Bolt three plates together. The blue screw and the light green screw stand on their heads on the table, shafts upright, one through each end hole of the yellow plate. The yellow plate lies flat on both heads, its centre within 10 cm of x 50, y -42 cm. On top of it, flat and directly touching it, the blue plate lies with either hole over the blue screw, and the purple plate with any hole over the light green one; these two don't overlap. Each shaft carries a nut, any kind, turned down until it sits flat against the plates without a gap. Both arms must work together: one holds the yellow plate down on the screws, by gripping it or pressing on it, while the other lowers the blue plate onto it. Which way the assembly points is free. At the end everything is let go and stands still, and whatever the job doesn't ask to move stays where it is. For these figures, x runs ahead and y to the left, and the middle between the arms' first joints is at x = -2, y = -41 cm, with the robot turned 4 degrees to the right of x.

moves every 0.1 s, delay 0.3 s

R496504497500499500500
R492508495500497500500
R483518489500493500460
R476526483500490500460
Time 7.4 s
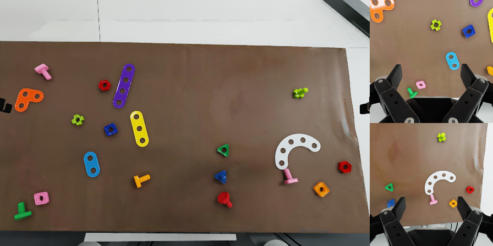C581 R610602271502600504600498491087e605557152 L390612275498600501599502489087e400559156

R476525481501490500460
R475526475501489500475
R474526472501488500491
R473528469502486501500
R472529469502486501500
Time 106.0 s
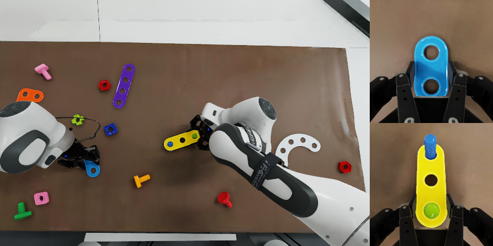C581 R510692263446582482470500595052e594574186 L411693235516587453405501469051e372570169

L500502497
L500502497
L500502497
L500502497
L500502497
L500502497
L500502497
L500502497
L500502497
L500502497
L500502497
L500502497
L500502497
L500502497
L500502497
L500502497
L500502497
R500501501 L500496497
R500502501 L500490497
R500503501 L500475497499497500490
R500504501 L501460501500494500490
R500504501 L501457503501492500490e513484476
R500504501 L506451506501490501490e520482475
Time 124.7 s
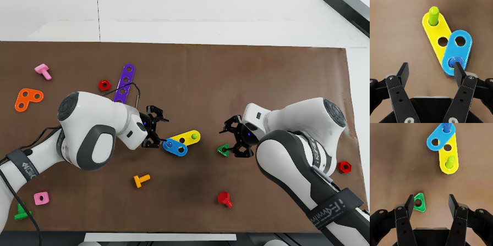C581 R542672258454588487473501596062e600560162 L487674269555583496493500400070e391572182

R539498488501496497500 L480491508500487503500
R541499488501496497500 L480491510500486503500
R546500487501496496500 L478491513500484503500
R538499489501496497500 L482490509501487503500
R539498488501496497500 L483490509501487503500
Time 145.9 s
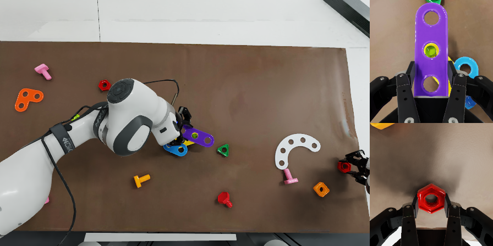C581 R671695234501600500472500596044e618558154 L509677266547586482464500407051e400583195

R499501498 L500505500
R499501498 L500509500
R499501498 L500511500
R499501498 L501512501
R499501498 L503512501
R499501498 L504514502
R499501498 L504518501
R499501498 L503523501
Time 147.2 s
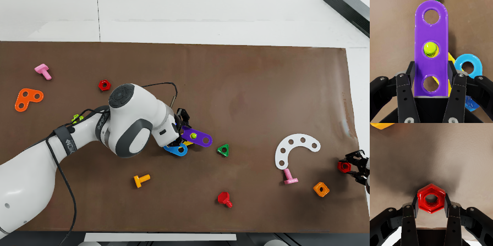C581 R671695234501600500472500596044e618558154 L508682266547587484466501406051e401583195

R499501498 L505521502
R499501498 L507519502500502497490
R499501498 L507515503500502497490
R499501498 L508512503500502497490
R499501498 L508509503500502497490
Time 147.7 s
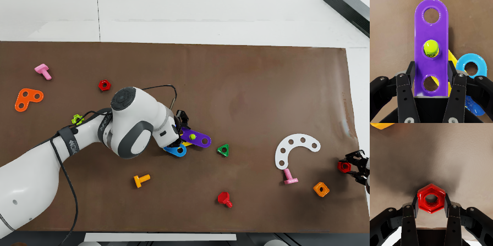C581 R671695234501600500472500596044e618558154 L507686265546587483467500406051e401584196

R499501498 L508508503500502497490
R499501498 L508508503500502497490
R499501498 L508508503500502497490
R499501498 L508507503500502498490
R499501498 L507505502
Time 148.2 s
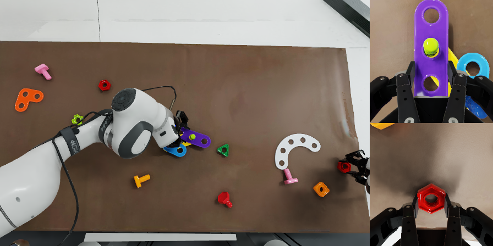C581 R671695234501600500472500596044e618558154 L507688265546587483467500406051e401585197

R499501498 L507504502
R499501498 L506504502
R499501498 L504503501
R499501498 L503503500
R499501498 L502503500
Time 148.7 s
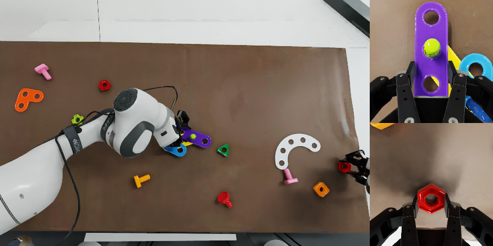C581 R671695234501600500472500596044e618558154 L508689266547586483465501406051e401586198

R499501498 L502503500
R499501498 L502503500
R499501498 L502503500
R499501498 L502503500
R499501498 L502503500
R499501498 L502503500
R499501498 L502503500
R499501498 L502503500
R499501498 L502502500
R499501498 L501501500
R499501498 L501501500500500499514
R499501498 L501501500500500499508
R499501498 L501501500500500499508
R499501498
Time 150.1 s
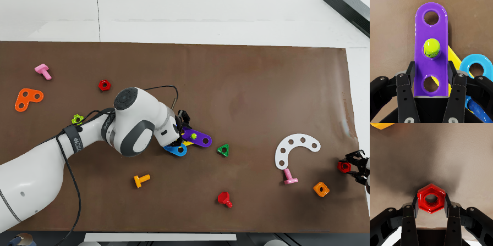C581 R671695234501600500472500596044e618558154 L509689266548586483465501406051e400587198

R499501498
R499501498
R499501498
R499501498
R499501498
R499501498
R499501498
R499501498
R499501498
R499501498
R499501498
R499501498 L499499498
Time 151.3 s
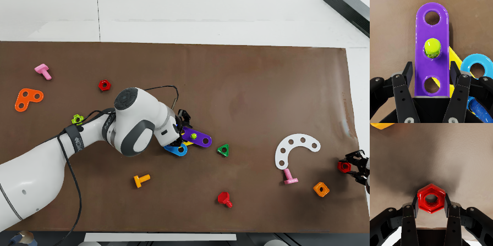C581 R671695234501600500472500596044e618558154 L509689266548586483465501406059e400588199

R499501498 L499499498
R499501498 L499499498
R499501498 L499499498
R499501498 L499499498
R499501498 L498500499
R499501498 L498500499
R499501498
R499501498
R499501498
R499501498
R499501498
R499501498
R499501498
R499501498
R499497498 L499492500
R499492498 L499485500
R499479498499499501490 L496469501500498501500
R499466498499498501490 L492454503500496502500
R498451500500496500490 L484453506500490504500
R498439500501495499490 L478458508499485506500
R498440499502495499490 L477469506499484506500
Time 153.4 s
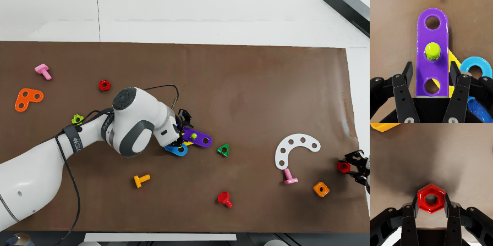C581 R670693234499600498471501596044e617558152 L509683267550585485467502405059e399585196

R487445498502494498490 L474480504499483506500
R477452499501494498490 L471487505499481506500
R475461499501494498490 L473491506500482505500
R469470500500494498490 L471494509501481506500
R465478500500495498490 L469496511501479506500
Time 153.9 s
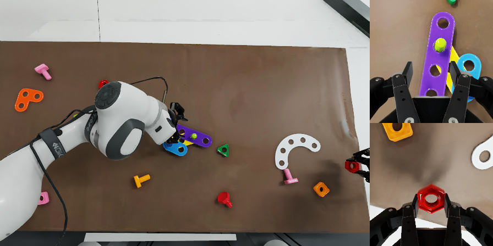C581 R664679236498600499464500593044e613556146 L502673271548587494487500401059e398578189

R467483498500496498490 L471496511501481506500
R464485498501497498490 L470495511500480506500
R461485498501497498490 L468494512500479506500
R465484498502498498490 L471493511500481505500
R463483499502498497490 L471492512501481505500
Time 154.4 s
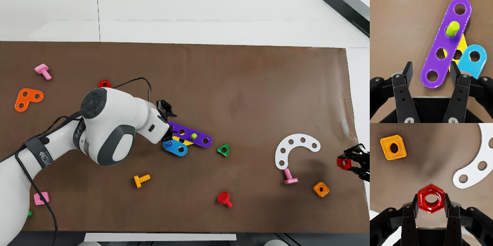C581 R652676239498600498455501589044e609555142 L494674275544590503507499400059e399573184

R462483500502498497490 L471492512500479505500
R466484500502498498490 L474492511500481505500
R464484500502498498490 L473492511500480505500
R463485501502498498490 L473492512500480505500
R468485500502498498490 L476492511501482505500
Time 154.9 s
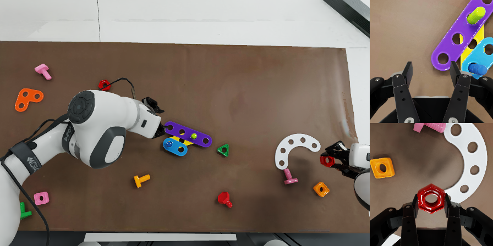C581 R635676242498600498448501586044e607555141 L484674280538592511531498405059e400570180

R466484501502498498490 L474492512500481506500
R464484501502498498490 L473492513500480507500
R468484501502498497490 L474492512500482507500
R466484502502498497490 L474491513500482506500
R465484504503497498490 L472491514500481506500
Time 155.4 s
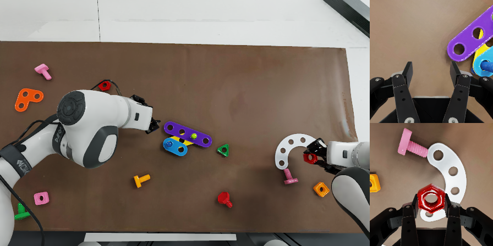C581 R620676245498600498442501582044e605555140 L475674284532593516553497415059e401569178

R469483504503498498490 L474491513500482506500
R468483507503498498490 L474490514499482506500
R466483509503498498490 L474489515498481505500
R469484509503498498490 L476489514498483505500
R466485511502498498490 L475488515498482505500
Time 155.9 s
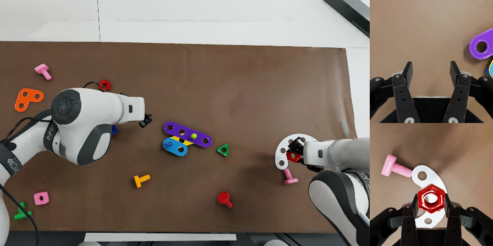C581 R604676246498600497436501577044e603555140 L465675288523595521571498430059e402568177

R464487512502498498490 L473488516497481505500
R468488513501498498490 L476488514497483505500
R466490514501498499490 L475489515497482505500
R464491515501497499490 L475490516497481505500
R468492515 L477491516497483504500
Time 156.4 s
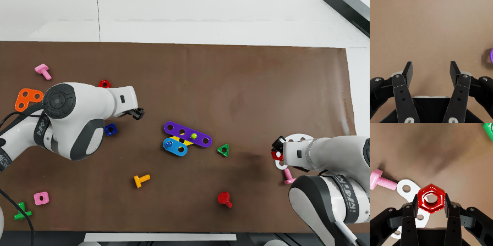C581 R587674248499600499430500572044e601555142 L454674293515596522587498450059e402568177

R465492516500498499490 L477491517496482504500
R464492517501498498490 L476493519496481504500
R468491516501498498490 L479494519496483503500
R466491516501497498490 L479496521496482503500
R465490517501497497490 L478498522496481503500
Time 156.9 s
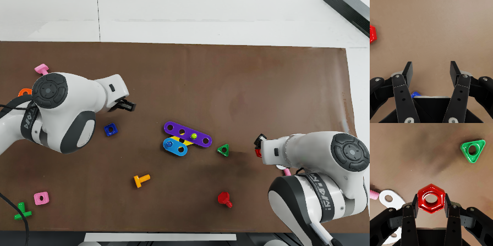C581 R572675251498600499425499567044e599556146 L444673296507598520596499472059e402569178

R470490516501497497490 L480499521496483503500
R469490517501497496490 L480499522496482502500
R468491518501497496490 L478499523495481502500
R473491518501497495490 L480498522496483502500
R471491519501497495490 L478498523496482502500
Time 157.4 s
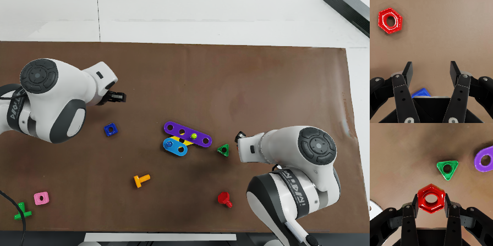C581 R557675253496600499421498562044e597557152 L436673300503599517600499493059e402570180

R469491521502496495490 L478498523496481502500
R473490520502497495490 L480498521496483502500
R470490521502497496490 L479499522495483502500
R468490521502497496490 L478500522495481501500
R472490521502497495490 L480500521496483501500
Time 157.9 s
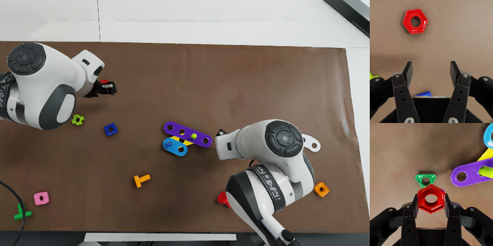C581 R541675255496600498417498556044e595560159 L427673305500599512599498517059e400574185

R470490522503497495490 L481505521496482501500
R469490523503497495490 L483510520495481500500
R472490522503497496490 L487511518496483500500
R476492522503498496490 L491515516496483499500
R481493521503498496490 L496516513496484499500
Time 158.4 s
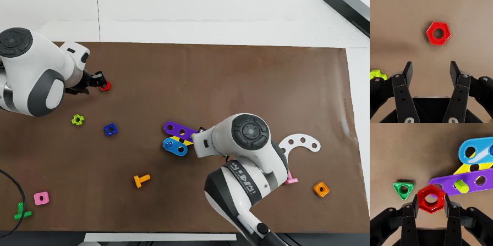C581 R525675258497600497413498549044e591564168 L417675310498600507591499541059e399578190

R486494521503499496490 L499515511496485499500
R490493520503500495490 L502511510496488499500
R496495518503501495490 L504508509497490499500
R500496517504501496490 L505506508497491499500
R503496516504501496490 L505505506498492499500
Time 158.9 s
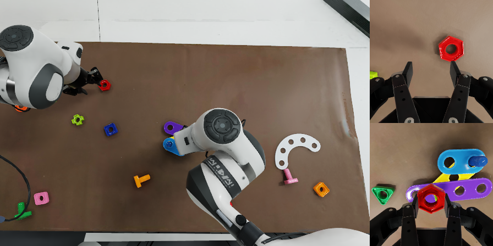C581 R514677260497600496410499544044e588568174 L413682312498600503582500557059e398583195

R504496516504501496490 L505505506498493499500
R504494517505501496490 L505504506498494499500
R505495517505501496490 L505504506498494499500
R506496517505501497490 L505504507498494499500
R507494516505502497490 L505502507498495500500
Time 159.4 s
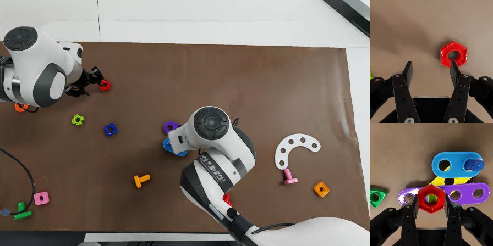C581 R513680260497600495409500542044e586570176 L413685312499600502578500563059e398585197

R507494516505502497490 L505500507499497500500
R507494516505502497490 L506498507
R507494516505502497490 L506497507
R507494516505502497490 L505497507
R507494516505502497490 L505497507
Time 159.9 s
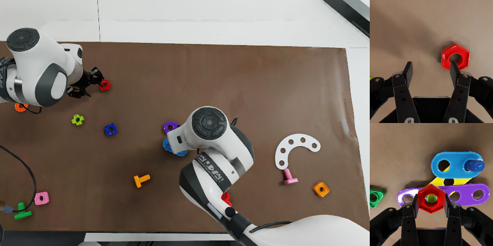C581 R512680261498600495409500542044e586570177 L413687312499600501575500566059e398586197

R506495514504501497490 L505497506
R505495510503501498490 L504498504
R503495506 L502499503
R502496502 L499500501
R502497500 L498501500
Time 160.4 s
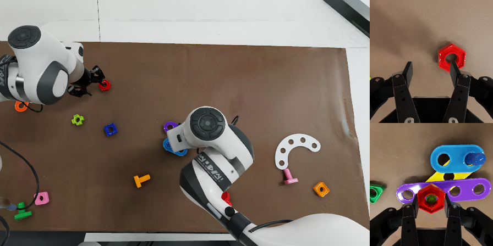C581 R513680264500600499410500543044e586570178 L414686313499600500575500567059e399587198

R501498498 L498500499
R502499498
R502499498
R502499498
R502499498
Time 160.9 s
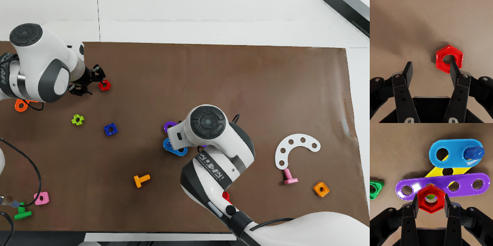C581 R514679265501600500410501543044e586571178 L414686314499600500574501567059e400588199

R502499498
R502499498
R501499499
R501499499
R501498499
R501501499
R501503499
R501505499
R501508499
R501509499
R500511499
R499509500
R499508501
R498507502500476501490
R498507502500452501490
R497507502499434502490
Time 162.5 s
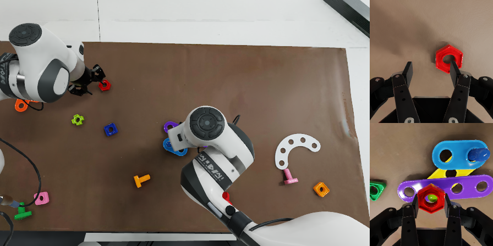C581 R515681264501600499410502543044e586571178 L414686314500600500574500567059e399588199

R498507502499427502490
R498509502499447502490
R498510502499469501490
R497511501499485501490
R496511500500492501490e507507512 L499501498
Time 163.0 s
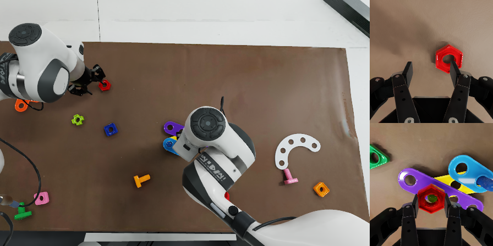C581 R515680264501600500404501473044e589571179 L414686314500600500574500567059e399588199

R496511500499495501490e507507512
R497511500499497502490
R498511501
R498511501
R497511500
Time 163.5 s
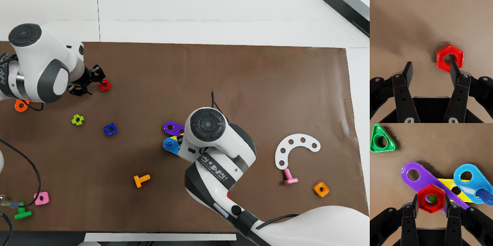C581 R515681264501600501407502464044e590571181 L414686314499600500574501567059e399587199

R497511500
R497511500
R498510500
R498510500
R498510500
R498509501
R499503502
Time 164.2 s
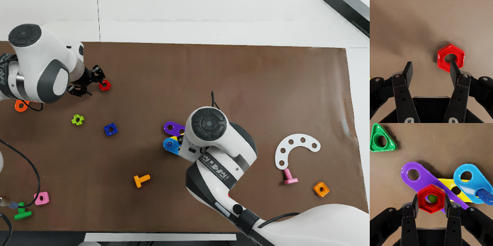C581 R514681264501600501407501464044e591572181 L414686313499600500574501567059e399587199

R499497501
R499497501
R499497501
R499497501
R499497501
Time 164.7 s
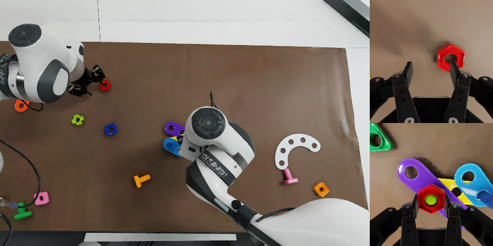C581 R514684264500600500407500463044e591573183 L414686314500600500574500567059e399587199

R499497501
R500497501
R500497501
R500497501
R500500501500508500490
R500503501500516500490
R500503500500539500490
R500503500500558500490
R500503500500570500490
R500503499499575500490
R501503498499577501490
R502503497499578501490
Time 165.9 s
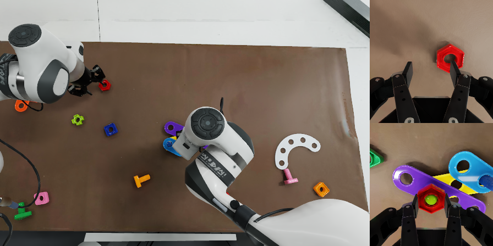C581 R514684265501600501401500511044e589573182 L414686314500600500574500567059e399587199

R503503496499579501490
R504503496499579501490
R504503495498579501490
R504503495498579501490
R504504494498579501490
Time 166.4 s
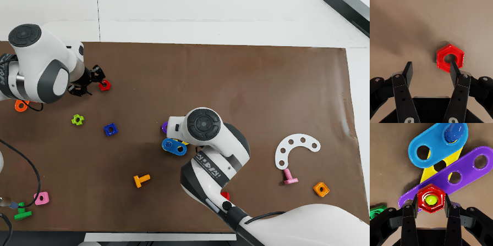C581 R513684266500600502455499589044e585572180 L414686314500600500574500567059e399587199

R504504494498579501490
R504504493497579501490
R504504493497579501490
R504504494497579501490
R504504494497579501490
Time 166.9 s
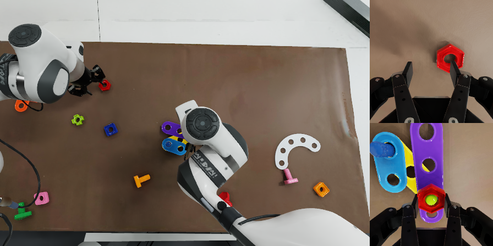C581 R513684266500600502560498580044e581572178 L414686314500600500574500567059e399587199

R504504494497579501490
R505504494497579501490
R505504494497579501490
R505504493497579501490
R505504492497579501490
